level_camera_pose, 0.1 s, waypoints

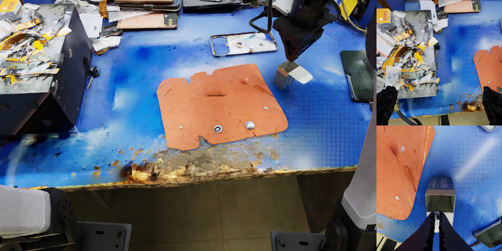R 207 452 458, 0 100 -4, 81 2 58, 8. L -256 227 373, 4 87 49, 100 -1 -5, 94. Camera 545, -3 85 53, 100 3 0
R552613364500600496581502558008 L436557343504587549600499495094

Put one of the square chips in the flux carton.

R553610365500600500581500559003
